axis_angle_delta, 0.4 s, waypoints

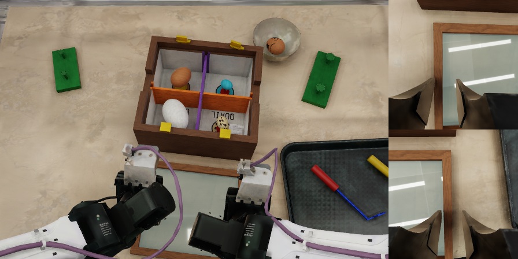R 154 -101 38, 63 -11 -77, -14 -99 2, 33. L 190 104 49, 65 -12 -75, -14 -99 4, 35. Camera 0 2 855, 40 0 -92, -1 -100 0

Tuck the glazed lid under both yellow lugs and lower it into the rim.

right position: 0.3 0.3 -0.6; rotation: 0.95 0.18 0.26 1.1; gripper: 3.4
left position: -0.3 1.1 -1.8; rotation: 0.91 0.38 0.15 2.6; gripper: 3.4
